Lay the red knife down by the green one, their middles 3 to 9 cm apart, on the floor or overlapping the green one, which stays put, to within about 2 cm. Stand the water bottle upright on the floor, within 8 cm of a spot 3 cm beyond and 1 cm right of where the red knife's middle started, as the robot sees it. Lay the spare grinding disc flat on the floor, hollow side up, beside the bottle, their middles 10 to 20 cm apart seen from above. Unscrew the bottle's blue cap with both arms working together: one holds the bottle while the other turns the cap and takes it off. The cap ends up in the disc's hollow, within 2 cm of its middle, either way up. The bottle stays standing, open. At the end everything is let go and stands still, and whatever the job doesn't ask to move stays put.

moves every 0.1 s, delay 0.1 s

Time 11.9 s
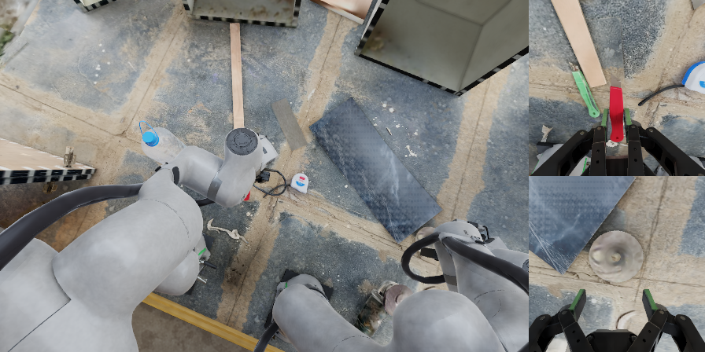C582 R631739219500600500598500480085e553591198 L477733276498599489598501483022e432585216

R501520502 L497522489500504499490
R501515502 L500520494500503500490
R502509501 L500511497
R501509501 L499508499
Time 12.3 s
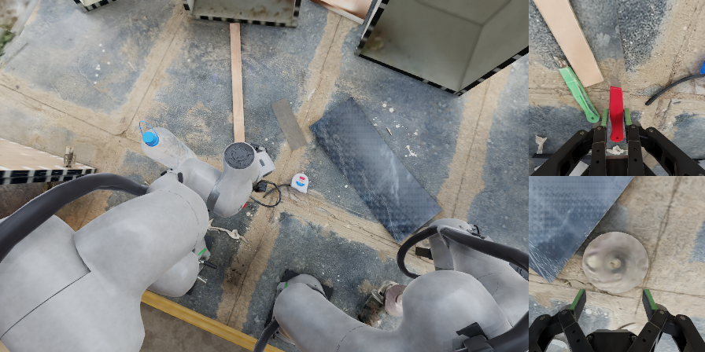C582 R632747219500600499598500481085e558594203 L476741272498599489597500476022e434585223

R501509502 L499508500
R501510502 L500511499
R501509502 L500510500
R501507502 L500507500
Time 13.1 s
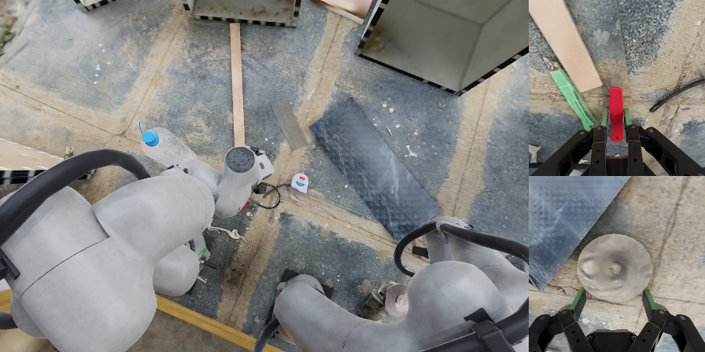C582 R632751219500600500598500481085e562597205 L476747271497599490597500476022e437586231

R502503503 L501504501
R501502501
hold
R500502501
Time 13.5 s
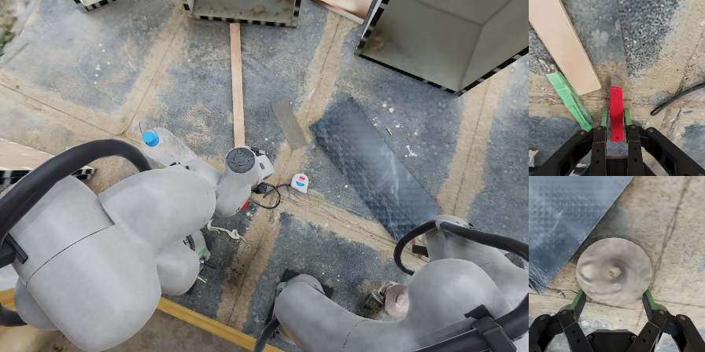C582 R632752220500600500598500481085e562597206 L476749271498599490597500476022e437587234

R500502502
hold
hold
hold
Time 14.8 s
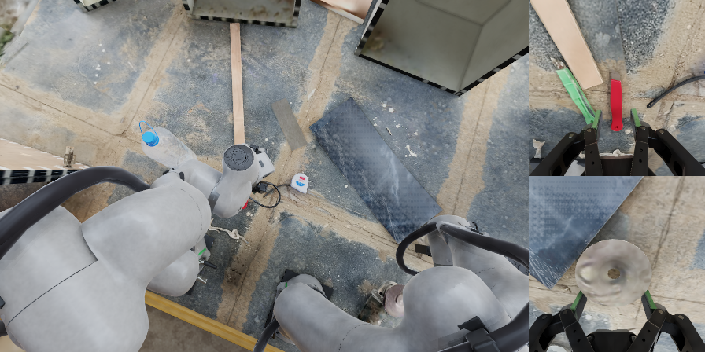C582 R631745222500600500598500481083e557594203 L476741272498599490597500476044e433586221

R477467522500503500490 L497453501
R479480520500503500490 L497462501
R481488517499503500490 L497468501499499500500
R480489521499503500490 L495466503
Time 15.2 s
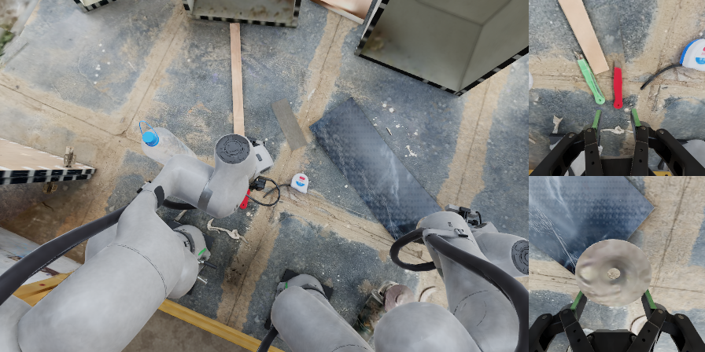C582 R623733230500600500597500476083e546588194 L474722272498599490597500477044e423588197

R478489523500503500490 L494465503
R478492523500503500490 L493466504501500500500
R478495523500503500490 L491467506
R478496524500503500490 L489467507500499500500
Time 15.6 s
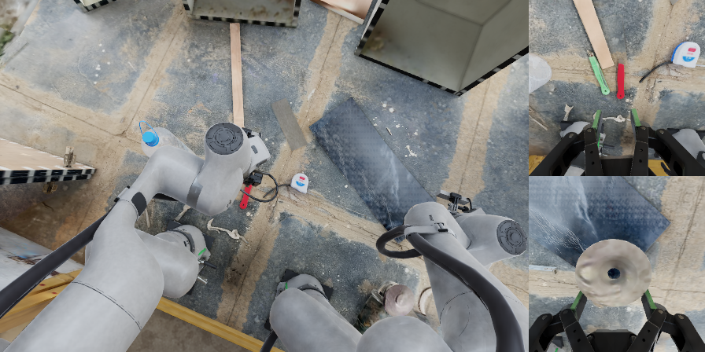C582 R613730240499600500596501472083e541587192 L472708274498600491597500478044e418593186

R478497523500503499490 L489467507
R478498523500503499490 L487468509500500500500e501509485
R478499524500503499490 L485469509501500499500e502509485
R479500524500503500490 L483471510501499499500
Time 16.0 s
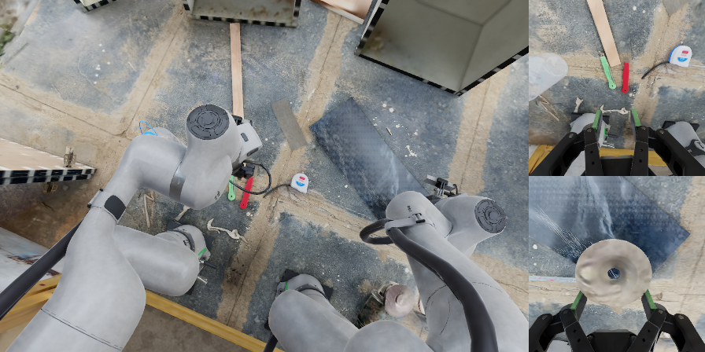C582 R603729250500600500595500467083e538586192 L467694278498600492598500479044e416597179

R479500524500503500490 L483472510
R479501524500504500490 L482473511500499500500
R479501525500504500490 L480473511
R479501526500503500490 L478474509501499500500
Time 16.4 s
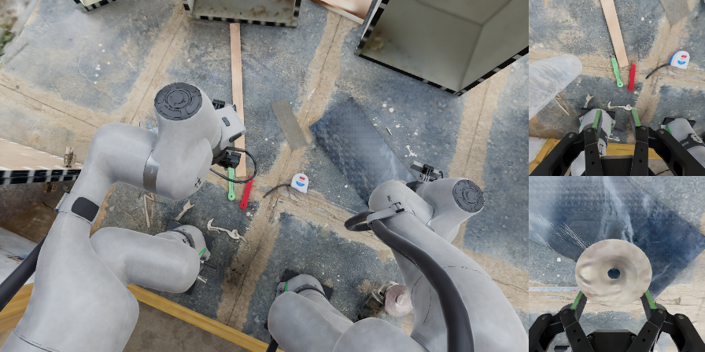C582 R593729260500600500593500463083e537586194 L459682282499600493598500482044e417599176

R479501526500503500490 L477475509
R479501525500503500490 L477476509501500500500
R478501525500503500490 L478480509501499499500
R478501526500504500490 L480482507
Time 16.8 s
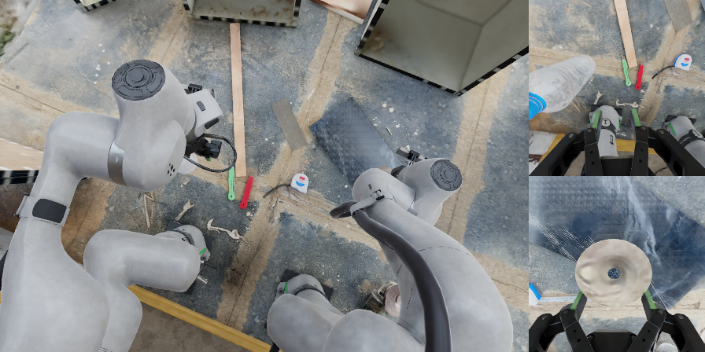C582 R584730270499600500591500458083e536587198 L449672286499600495599500484044e418600174

R479501525500504500490 L481485506
R479501525500503500490 L482486506501500500500
R479500525500503500490 L482488506
R479500525500503500490 L483489505501500500500
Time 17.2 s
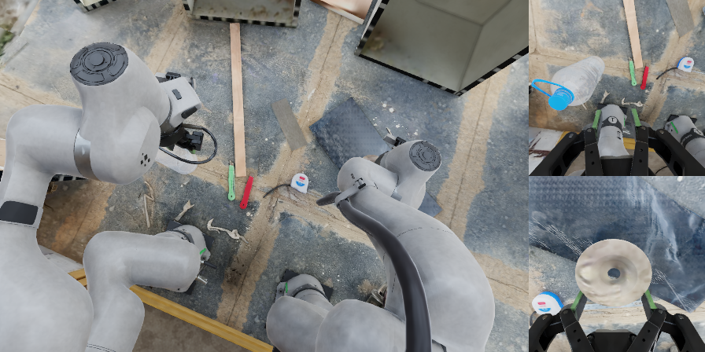C582 R574730281500600500589500454083e535588202 L441666289499600496599500486044e419601174

R479500525500503500490 L483489505
R479501525500504500490 L483489506501500500500
R478501524500503500490 L483490506
R478501525500503500490 L482491506500499499500
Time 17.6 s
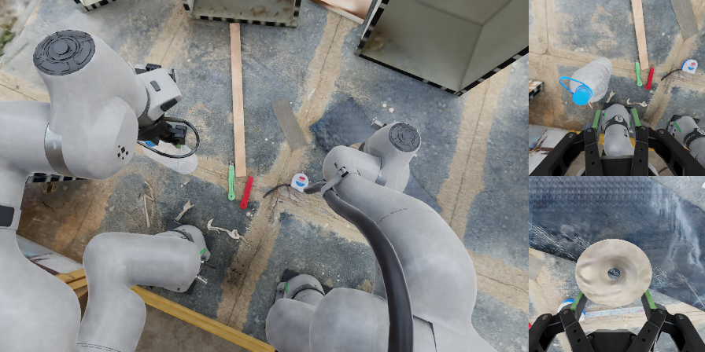C582 R564730291499600500586501449083e534589207 L433661291499600498599501487044e419600174

R479500525500504500490 L481492507
R480500525499503500490 L481493508501500500500
R479500525499503499490 L484495507
R479500526500503499490 L487497506501500500500
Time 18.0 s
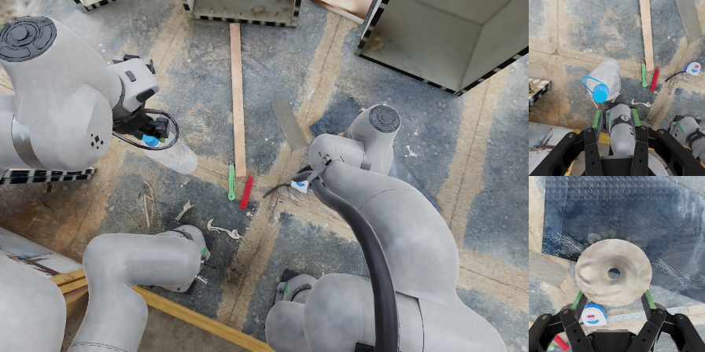C582 R554731301499600500584501445083e533591213 L425658293499600498599501489044e420599175

R479500525500503500490 L487498506
R480500524500503500490 L489499506
R479500526500503500490 L492501506500500499500
R478500525500503499490 L493501505
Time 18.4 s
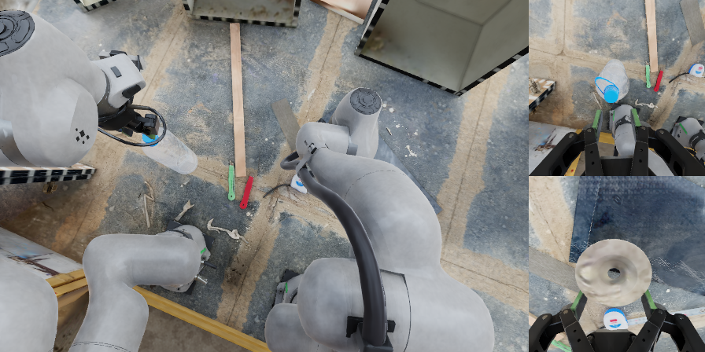C582 R544731311499600500581501441083e531594219 L420657295499600499599501490044e420599176

R479500525499503499490 L495501504
R480500526500503500490 L497501503
R480500525500503500490 L498501503
R479501524500504500490 L498501503
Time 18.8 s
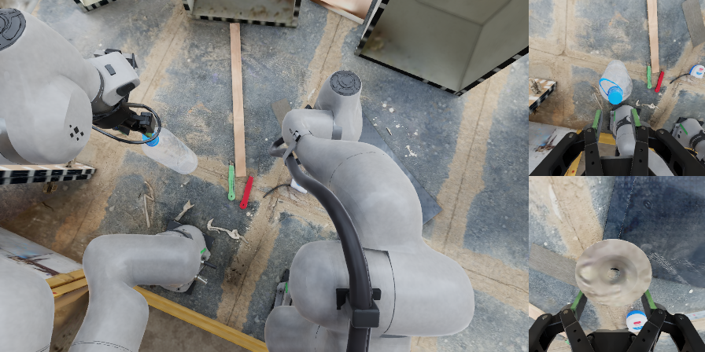C582 R534731321499600500578501438083e529597226 L418657295500600499600500490044e420598177

R478500525499503499490 L499501502
R479500526500503499490
R480501526500503499490
R480501526500503500490
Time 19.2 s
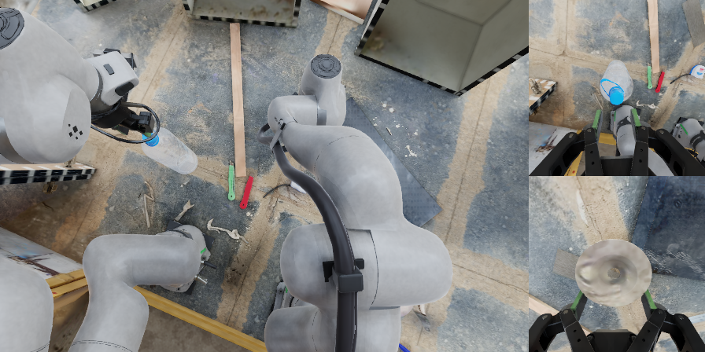C582 R524732331500600500575500434083e526602232 L417657296500600499600500490044e420598177

R480501525
R479502525500503500490
R479503525500503499490
R479503525500502499490
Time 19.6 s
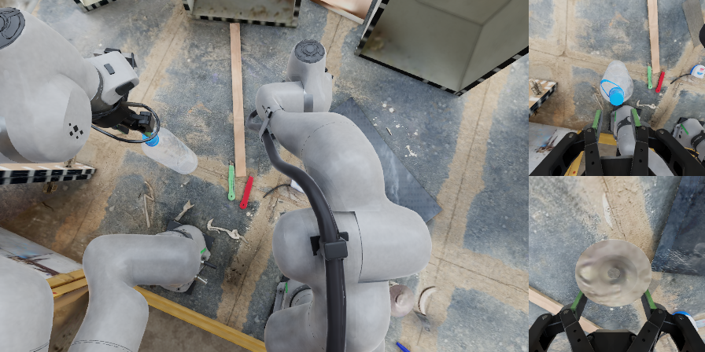C582 R515733341499600500572501431083e523607239 L417658296500600499599500490044e420598177

R479503526499503499490
R481504527
R481505526500502499490
R480507525
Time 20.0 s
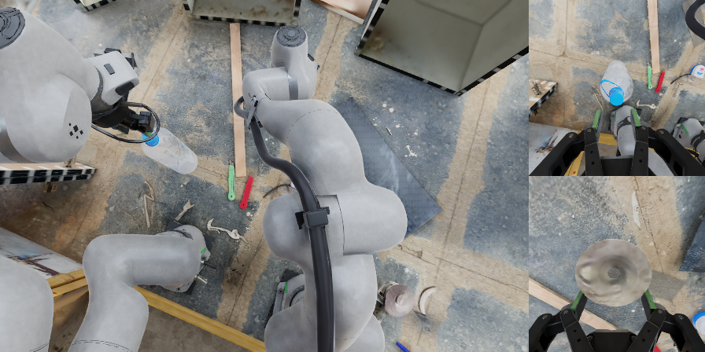C582 R505735351499600500570500428083e519616246 L417658296500600499599500489044e420598177

R481507524500502499490
R483506524
R491504516
R493504512500501499490
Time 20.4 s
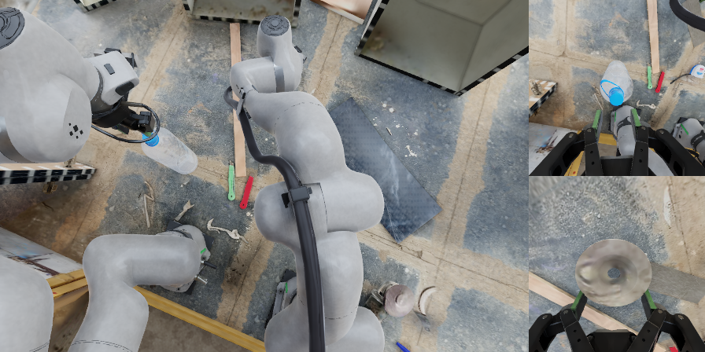C582 R496738360499600500568500427083e516625252 L417658296500600499599500489044e420598177

R493504511
R491506512
R494505510
R497502508
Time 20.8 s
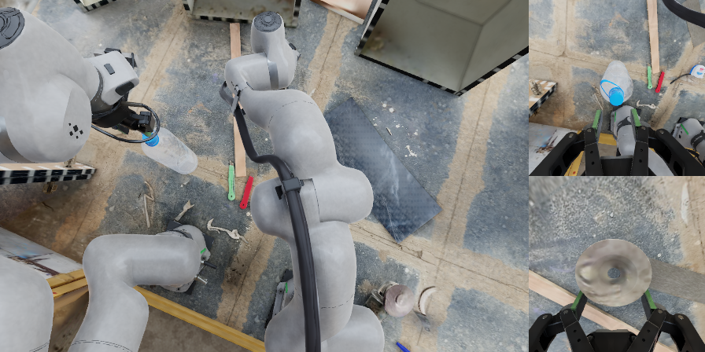C582 R492740364500600499567500426083e514631255 L417658296500600499599500489044e420598177

R498501507
R497502506
R497503506
R497502506
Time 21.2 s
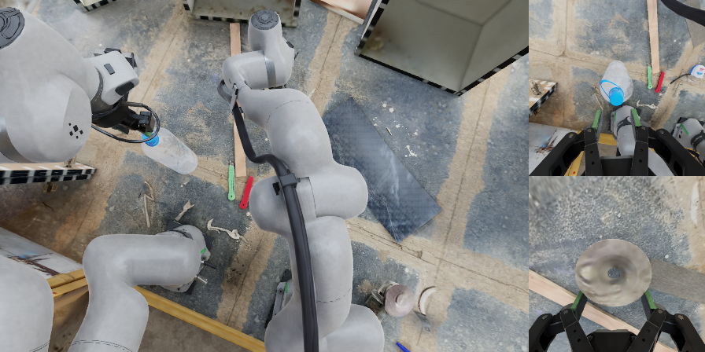C582 R490742366499600499567500426083e513634256 L417658296500600499599500489044e420598177

R498501506
R500500504
R501500502
R502499501
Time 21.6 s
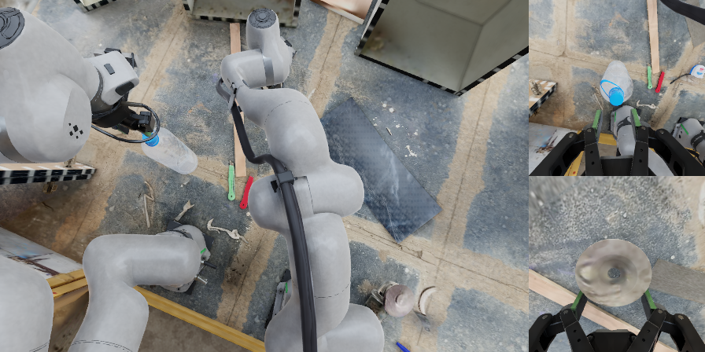C582 R489742368500600499567500426083e512637257 L417658296500600499599500489044e420598177

hold
hold
hold
hold
